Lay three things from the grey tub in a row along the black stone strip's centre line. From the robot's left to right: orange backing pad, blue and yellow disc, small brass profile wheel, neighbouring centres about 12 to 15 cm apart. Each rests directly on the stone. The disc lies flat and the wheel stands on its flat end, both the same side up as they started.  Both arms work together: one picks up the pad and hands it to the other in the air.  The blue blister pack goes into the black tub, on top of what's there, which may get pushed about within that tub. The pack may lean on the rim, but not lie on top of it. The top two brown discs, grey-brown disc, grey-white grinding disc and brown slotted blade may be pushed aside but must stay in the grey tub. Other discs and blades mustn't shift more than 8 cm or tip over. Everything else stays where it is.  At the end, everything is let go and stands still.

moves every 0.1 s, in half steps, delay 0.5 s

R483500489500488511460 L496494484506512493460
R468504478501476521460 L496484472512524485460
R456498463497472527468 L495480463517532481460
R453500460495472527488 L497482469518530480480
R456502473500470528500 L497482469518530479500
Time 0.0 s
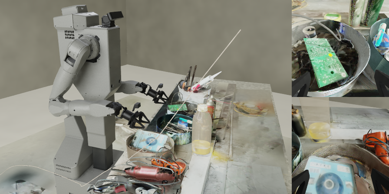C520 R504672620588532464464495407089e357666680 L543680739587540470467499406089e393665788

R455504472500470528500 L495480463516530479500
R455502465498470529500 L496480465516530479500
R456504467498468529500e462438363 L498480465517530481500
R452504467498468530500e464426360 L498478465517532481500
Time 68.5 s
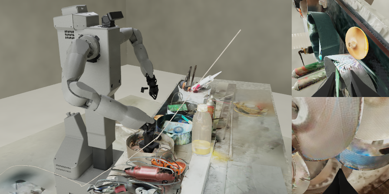C520 R507715597505600499580496440000e413610573 L521683763516552416491585551021e472576872

R513512484493498494500
R513512484491496493500
R513512484491496493500
R515502484491498493500
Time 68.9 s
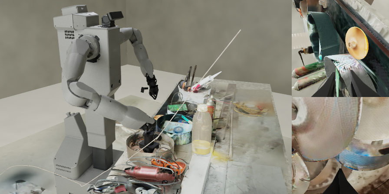C520 R507716597505600499580496440000e413610573 L521683763516552416491585551021e472576872

R515492482492498495500
R515496484493496494500
R513500484493498494500
R513508484493498494500
R513512484493498494500
R513512484493498494500
R513512484493498494500
R512512485493498494500
R513512484493498494500
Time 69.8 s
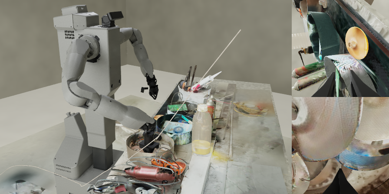C520 R507716597505600499580495440000e413610573 L521683763516552416491585551021e472576872

R513510484493498494500
R513510484493498492500
R513510484493498492500
R512510485493498494500
R513510484493498494500
R512498485491498493500
R507484485491498493500
R510488481493498494500
R513492478496498495500
R517494481496498495500
R515494484494500496500
R515492484494500496500
R515492482496500495500
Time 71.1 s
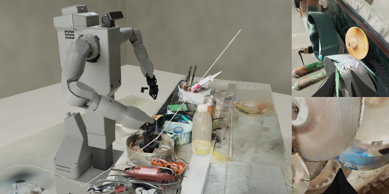C520 R507715597506600497580493441000e412610573 L521683763516552416491585551021e472576872

R515492482496500495500
R515492482494500496500
R514494486494500496500
R512496487
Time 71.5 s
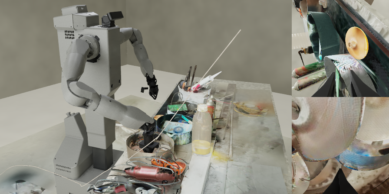C520 R507715597506600498581494441000e412610573 L521683763516552416491585551021e472576872

R509496488
R504496501
R503496503
R501498504
hold
R501504502
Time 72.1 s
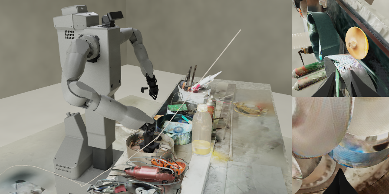C520 R508716595507600495581491442000e412610573 L521683763516552416491585551021e472576872

R499508503
R499512503
R499514503
R494514507
R490510508
R486506509
R484504510
R487502511
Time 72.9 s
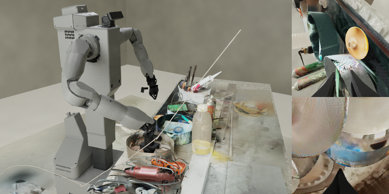C520 R509716594508600495580491441000e412610573 L521683763516552416491585551021e472576872

R485504512
R480504514
R480506516
R476506517
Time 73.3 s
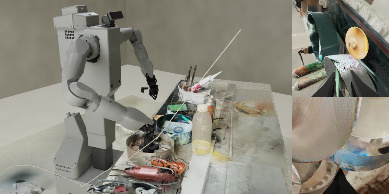C520 R508717595508599494581490442000e412611573 L521683763516552416491585551021e472576872

R477508519
R475508520506500504500
R473510520506500504500
R472510521506500504500
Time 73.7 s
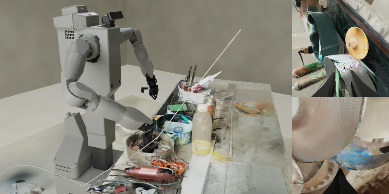C520 R507717596510599493581488442000e411610573 L521683763516552416491585551021e472576872

R470512524506500504500
R474512522504500505500
R477512519504500505500
R480512516505500507500
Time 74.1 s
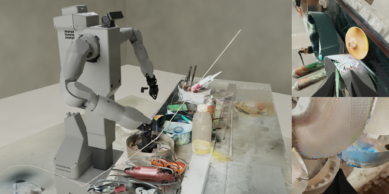C520 R506717596510599493580487442000e409610573 L521683763516552416491585551021e472576872

R481512513504500505500
R481512513504500505500
R483510513504500505500
R483510513504500505500
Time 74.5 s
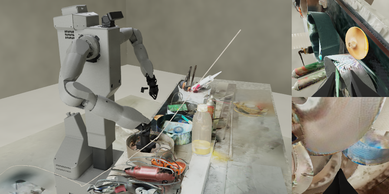C520 R504716597511599493580487442000e408610572 L521683763516552416491585551021e472576872

R485510512504500505500
R485510512504500505523
R486508509504500505523
R484510510504500505519
R486510509503500503505
R486510509
R486510509
R486510507
